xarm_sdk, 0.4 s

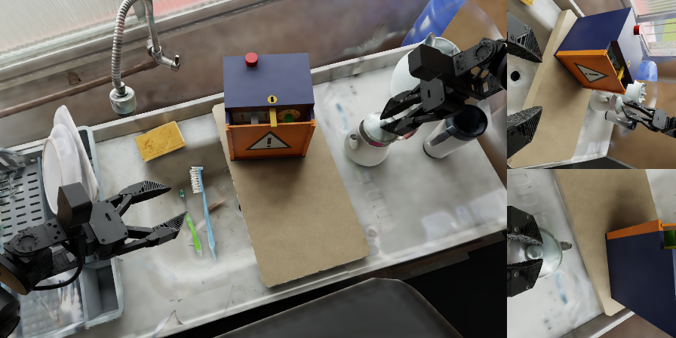R 429 -374 152, 16 42 -89, 94 -35 1, 20. L 370 96 197, 25 -84 -48, -94 -33 10, 59. Camera 151 12 874, 33 -10 -94, -29 -96 0
right.set_servo_cartesian([429.3, -373.7, 151.6, 179.5, -26.6, 69.8])
right.set_gripper_position(177)
left.set_servo_cartesian([370.3, 95.9, 197.3, 168.0, -60.9, -60.0])
left.set_gripper_position(531)

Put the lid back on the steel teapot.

right.set_servo_cartesian([434.4, -371.3, 129.6, 179.5, -26.8, 70.0])
right.set_gripper_position(64)
left.set_servo_cartesian([370.0, 96.0, 197.2, 167.8, -60.8, -59.8])
left.set_gripper_position(541)
